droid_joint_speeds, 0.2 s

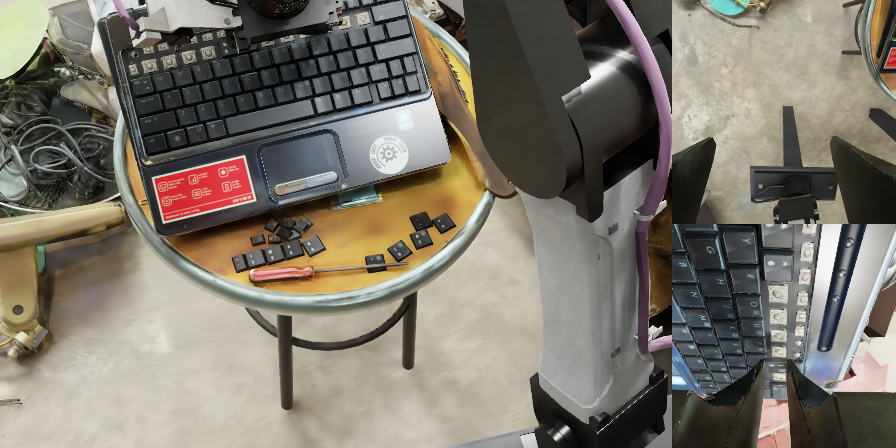R joints 24 113 93 -50 8 -70, 430 -104 117, 37 2 -93, 93 4 37, 15. L joints 12 86 110 -87 5 9, 277 280 317, 47 2 -88, 3 -100 0, 87. Camera -120 4 713, 48 -12 -87, -23 -97 0

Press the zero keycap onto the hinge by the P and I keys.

[0.00, 0.02, 0.04, -0.04, 0.01, 0.02, 0.90, 0.00, 0.00, 0.00, 0.00, 0.00, 0.00, 0.00]
